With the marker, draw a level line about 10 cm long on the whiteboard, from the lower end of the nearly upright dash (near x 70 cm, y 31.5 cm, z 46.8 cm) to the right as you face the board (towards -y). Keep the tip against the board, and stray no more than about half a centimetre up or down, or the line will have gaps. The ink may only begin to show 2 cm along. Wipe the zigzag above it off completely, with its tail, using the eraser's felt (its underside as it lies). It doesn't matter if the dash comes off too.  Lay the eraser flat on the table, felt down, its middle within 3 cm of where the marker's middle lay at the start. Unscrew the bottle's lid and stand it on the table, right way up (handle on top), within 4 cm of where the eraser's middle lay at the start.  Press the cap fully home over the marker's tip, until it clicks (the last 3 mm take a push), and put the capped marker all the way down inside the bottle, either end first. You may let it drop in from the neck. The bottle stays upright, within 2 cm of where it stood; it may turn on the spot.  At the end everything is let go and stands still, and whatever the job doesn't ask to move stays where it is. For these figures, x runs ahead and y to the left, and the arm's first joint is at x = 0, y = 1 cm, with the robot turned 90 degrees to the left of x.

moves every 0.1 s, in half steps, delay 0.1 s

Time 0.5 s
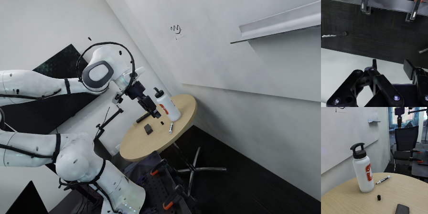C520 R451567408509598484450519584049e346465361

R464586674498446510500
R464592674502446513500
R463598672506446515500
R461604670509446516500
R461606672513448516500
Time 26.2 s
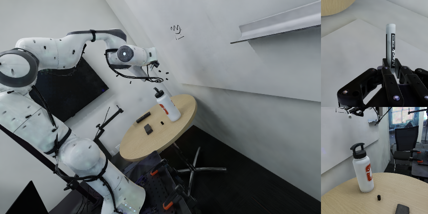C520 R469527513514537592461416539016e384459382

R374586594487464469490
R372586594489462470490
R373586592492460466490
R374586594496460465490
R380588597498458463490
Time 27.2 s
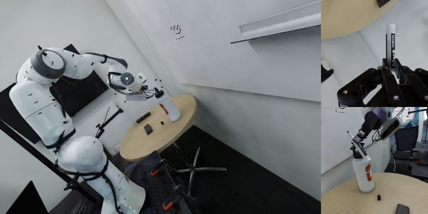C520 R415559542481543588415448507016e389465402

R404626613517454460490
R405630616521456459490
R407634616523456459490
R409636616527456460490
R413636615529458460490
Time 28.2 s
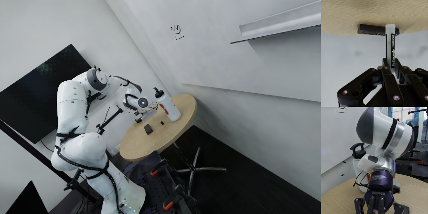C520 R377605570455539580412498452016e393496439

R513568533
R514550527e487552528
R512530524e484536520
R508516522
R503508519
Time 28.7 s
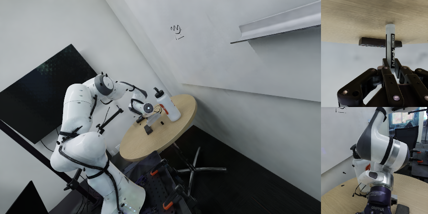C520 R378616572454538581413501450016e393505444

R503504517
R508506514
R508508512
R506510511
R503508509
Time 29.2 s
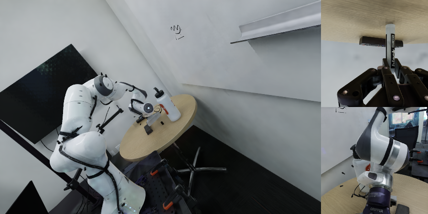C520 R378616574455537581413502450016e392506445

R501506506
hold
hold
hold
hold
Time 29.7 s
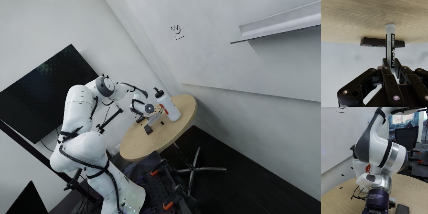C520 R378617575454536581413500451016e392508446

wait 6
R501500496498500500540
R501500496498500500540
R501500496498500500540
R501500496498500500534
R501500496498500498524
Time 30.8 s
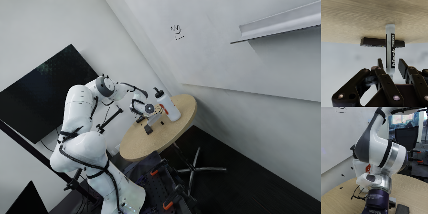C520 R378617575454536581413500451040e392508446

R501500496498500498515
R499500496500500498506
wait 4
R498496498
R498496500
R500496500
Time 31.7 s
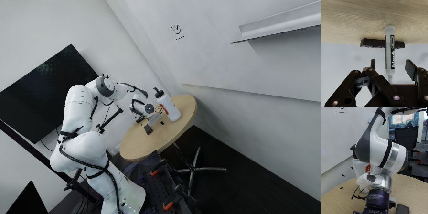C520 R378617575455537581413500451060e392507445

R509478483
R520458467
R529442450498500500500
R537430437
R529440403481506495512
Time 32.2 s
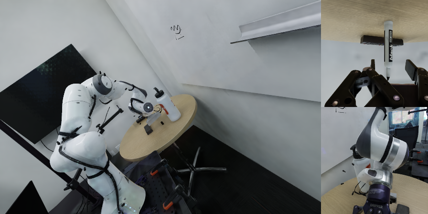C520 R380613571455537581413501451060e392502443

R516452371465510490512e460380422
R499478340446518483509e439378415
R484492321437522479500
R477512315435528477500
R478528318435530475500
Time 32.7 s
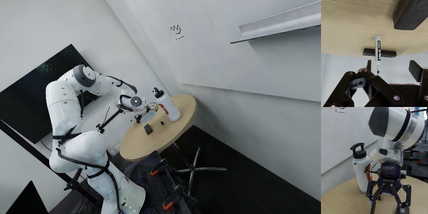C520 R384609548469562572408500461072e386485432

R485524374456522484500
R491514434477512494500
R499506480492506501500
R508504501
R507502507
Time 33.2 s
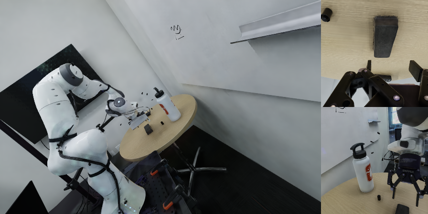C520 R380612527483580557405502470072e379477425

R506500511
R502498511
R500500510
R496500510
R494500509
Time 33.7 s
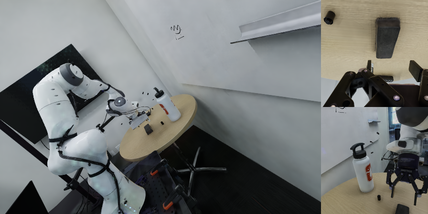C520 R382612527483580557404501471072e379477425

R494500509
R495502507
R497502506
R499504504
R500506502
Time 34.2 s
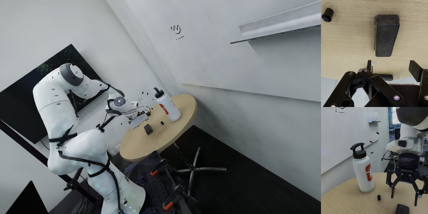C520 R381612528483580558404500471072e379477425

R500506502
R500504502
hold
hold
hold
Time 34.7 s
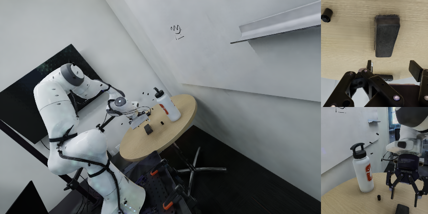C520 R381612529482580558404500471072e380478426

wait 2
R499528506
R497556516
R496578522
R497592528
R499586528501498496500
R499576528
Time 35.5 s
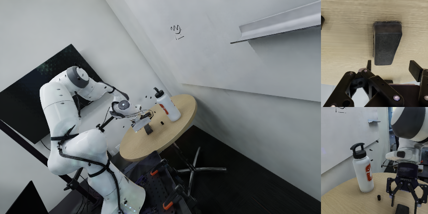C520 R380622531481580557404498471072e380483431

R499560528
R500548526
R501528520
R502514514
R503504509
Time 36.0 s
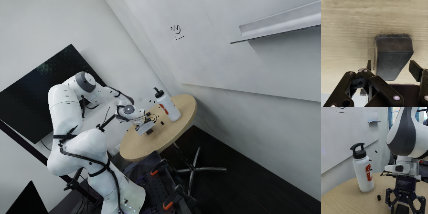C520 R379632534480580556405498470072e379491438

R503498507
R504498503
hold
hold
hold
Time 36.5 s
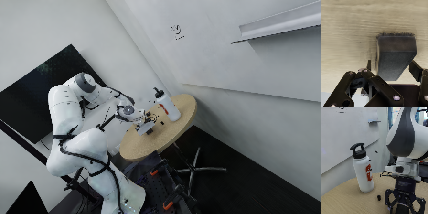C520 R380633535482580557405500470072e378492438

hold
hold
hold
hold
R500500500500500500460
R500500500500500500460
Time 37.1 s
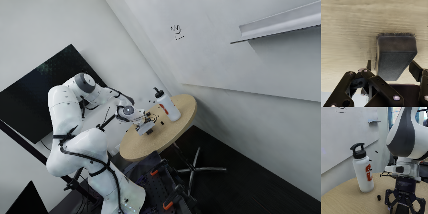C520 R380633535482580557405501470070e377492438

R500500500500500500460
R500500500500500500460
R500500500500500500460
R500500500500500500460
R500500500500500500460
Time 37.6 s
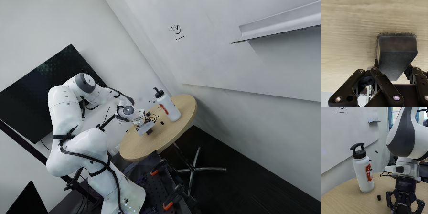C520 R380633535482580558405501470048e377492438

R500500500500500500460
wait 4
R504464499500498498490
R511428498503496496490
R529390497506490489490
R544360489507484483490
R566338479510476475490
R580330469512470467490
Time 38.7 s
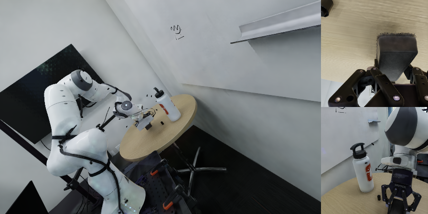C520 R384621538484578560407508464048e379486433

R592328461513466462490
R596330458513462458490
R599332456514460456490
R601334456514460454490
R601340456510458451490
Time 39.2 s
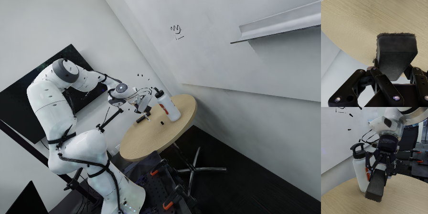C520 R404591537490575565423535447048e382472417

R599344456509458449490
R599350452503458446490
R600356450502462443490
R604362447496464440490
R607368445492466438490
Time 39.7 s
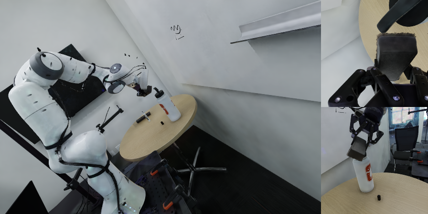C520 R427562534502573568457562434048e384464401

R611372444485468435490
R615378443481470434490
R620380439475474433490
R624380438471478432490
R628380441467484431490
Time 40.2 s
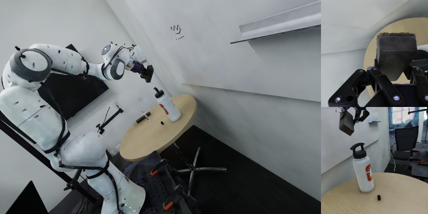C520 R451539526522575563503564423048e385460389

R631380443463490431490
R635382444459496432490
R637382446457500432490
R639382449455502431490
R638382450455504431490
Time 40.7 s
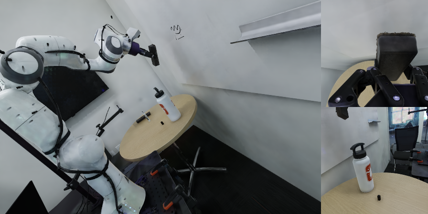C520 R478517513552572546533533411048e386459384

R631402470463506443490
R626422489471506455490
R613454513482504473490
R604476530489502484490
R585488537493502491490
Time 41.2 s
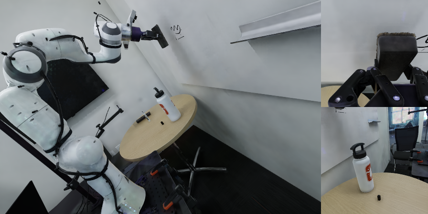C520 R500502506572562531537503407048e389460387

R567492536497502493490
R541492531
R522490524
R509488518
R504490511
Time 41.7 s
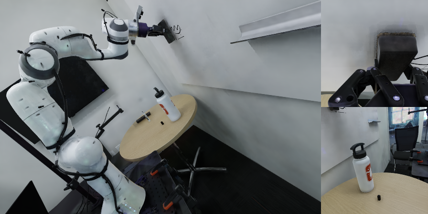C520 R510502510575560529537499407048e394463395

R503490509
R501494506
R501498506
R499502504
hold
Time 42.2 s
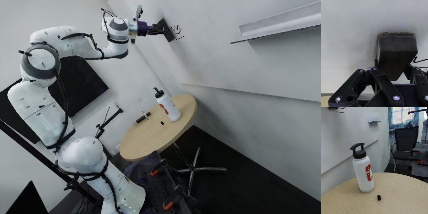C520 R510501511575559529537499407048e395463395

hold
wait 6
R508500479
R517500462
R522500443
R529500426
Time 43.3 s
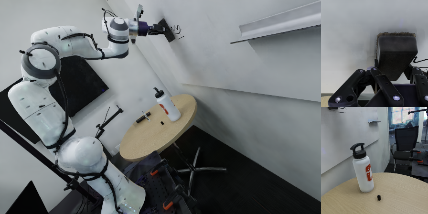C520 R511501510575560529536500407048e395463395

R535500411
R537500403
R539502399
R539502399
R539502401
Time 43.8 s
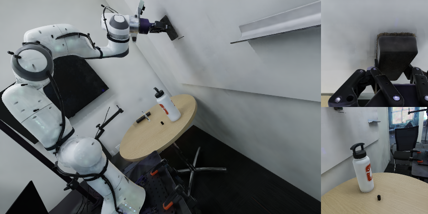C520 R515501499575560528536499407048e393461390

R539504401
R539504401
R539504401
R524504409
R507504414
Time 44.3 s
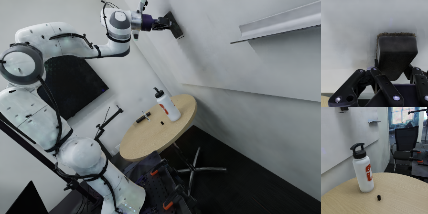C520 R521501484574561528536499407048e391460383

R474504429506498501490
R439504443508498503490
R397508460522504514490
R370512468534512526490
R340522477553524546490
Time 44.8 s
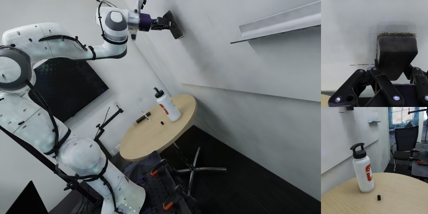C520 R517501475573562529532505406048e386458375

R323528480565534560490
R361524482549526547490
R408518482529516529490
R452516482514508513490
R476516486507504507490
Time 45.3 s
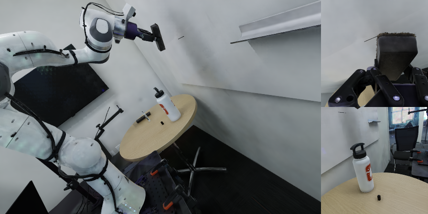C520 R495502473562569537513538408048e376458363

R485516491503502505490
R487512494
R489506494
R490500496
R494498497
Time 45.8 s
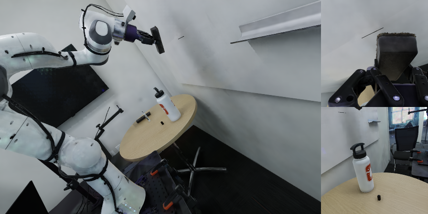C520 R493504472560570537510540409048e375458362

hold
hold
hold
R504500503
R504500503
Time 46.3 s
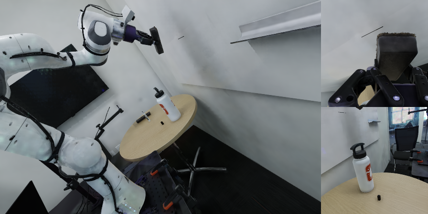C520 R492504472560570538510540409048e375459361

R504500503
R504500503
R504500503
R504500503
R504500503
R475548516504504523490
R446598531506508548490
R422642543507512568490
R413660548505514578490
R411662548503516578490
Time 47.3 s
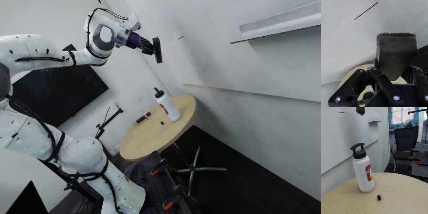C520 R484518476544581539496545411048e377458363

R411660544499516575490
R412658542498516571490
R410658539498516569490
R410658538497516564490
R411660536497516562490
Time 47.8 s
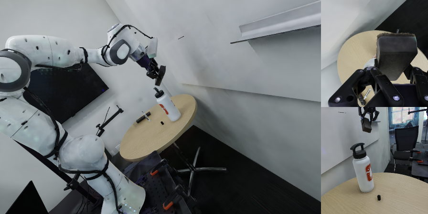C520 R467549484506592538465537414048e385458375

R411660534496514558490
R413662532497514554490
R416662530498512550490
R418664531498512546490
R420664531499512542490
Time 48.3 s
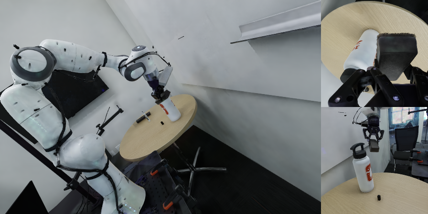C520 R450580489477590538444520419048e392462392

R419666533499510540490
R423662534500508536490
R429658537500508535490
R451642536502506527490
R470626533503502521490
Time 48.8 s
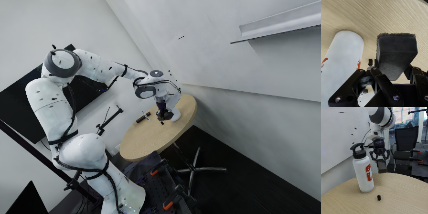C520 R434611492461584538435504424048e398472412

R487602528506500513490
R498584526507500509490
R502558525507500507490
R502540525507498505490e542536517
R502520525507498505490e534522506
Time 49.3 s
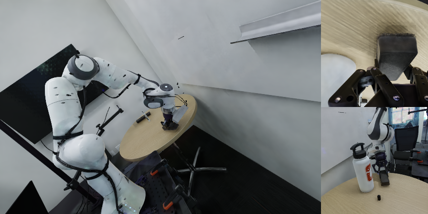C520 R431631493457582537434499425048e403482424

R502506523510500504490
R503502519508500503490
R501502516506500503490
R499502516
R499502516
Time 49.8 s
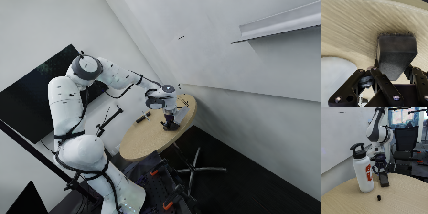C520 R432632494456581538434499425048e406484425

R500502512
R501502508
hold
hold
hold
